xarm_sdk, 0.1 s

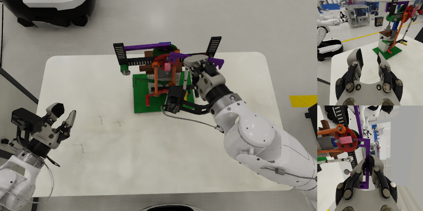R 528 -53 383, 91 39 -12, 19 -13 97, 10. L 458 306 260, 86 -51 -4, -51 -86 0, 40. Camera 186 53 897, 39 -2 -92, -6 -100 0
right.set_servo_cartesian([527.6, -53.1, 382.8, 97.1, -10.9, 111.9])
right.set_gripper_position(64)
left.set_servo_cartesian([457.7, 305.8, 260.2, 177.6, -87.5, -28.0])
left.set_gripper_position(272)

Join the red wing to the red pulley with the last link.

right.set_servo_cartesian([539.6, -47.6, 383.1, 95.2, -6.7, 114.7])
right.set_gripper_position(0)
left.set_servo_cartesian([457.7, 305.7, 260.3, 178.4, -87.5, -28.8])
left.set_gripper_position(274)
